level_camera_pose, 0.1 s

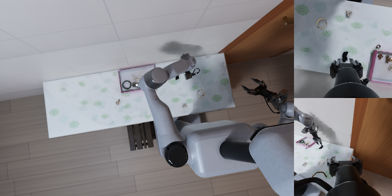R 712 1054 197, -45 62 65, 84 3 54, 88. L 261 1229 295, 0 100 0, -95 0 -32, 45. Camera 1284, 0 100 8, 100 0 0
R678763299455562565584503554088 L565807324500600500405500468045

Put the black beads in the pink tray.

L566810323500600500405500468047
